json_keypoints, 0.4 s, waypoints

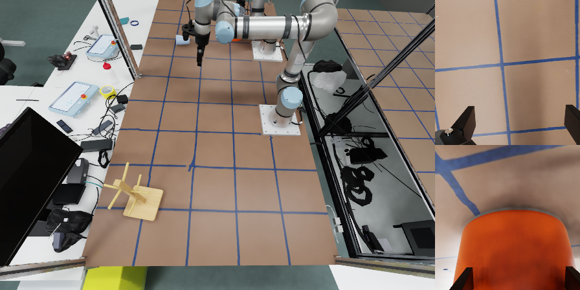R 259 -651 82, 17 72 -67, -97 24 0, 89. L 532 211 317, 9 -1 -100, -7 -100 0, 89. Camera 464 1126 1010, -4 -48 -88, -100 -1 5
{"right": {"points": [238.3, -737.7, 161.7, 311.9, -663.7, 81.3, 206.4, -638.0, 81.7]}, "left": {"points": [522.1, 211.7, 436.9, 528.4, 156.6, 317.4, 536.5, 264.9, 317.2]}}

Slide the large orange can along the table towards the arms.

{"right": {"points": [268.2, -714.0, 163.4, 337.3, -635.4, 83.6, 230.9, -616.7, 83.1]}}
